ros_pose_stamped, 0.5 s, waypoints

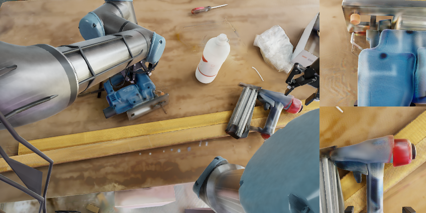R 340 -469 173, -14 9 -99, -57 -82 0, 58. L 506 -8 21, -42 -18 -89, -41 91 0, 49. Camera 76 5 755, 40 -9 -91, -9 -99 6
right_pose: {position: {x: 0.3397, y: -0.4687, z: 0.1731}, orientation: {x: -0.951, y: 0.298, z: 0.080, w: 0.024}}
right_gripper: {position: 0.0583}
left_pose: {position: {x: 0.5058, y: -0.0077, z: 0.0214}, orientation: {x: 0.205, y: -0.950, z: 0.048, w: 0.229}}
left_gripper: {position: 0.0492}

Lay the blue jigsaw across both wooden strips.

right_pose: {position: {x: 0.3400, y: -0.4690, z: 0.1733}, orientation: {x: -0.951, y: 0.298, z: 0.080, w: 0.024}}
right_gripper: {position: 0.0584}
left_pose: {position: {x: 0.5058, y: -0.0083, z: 0.0443}, orientation: {x: 0.202, y: -0.943, z: 0.057, w: 0.258}}
left_gripper: {position: 0.0090}
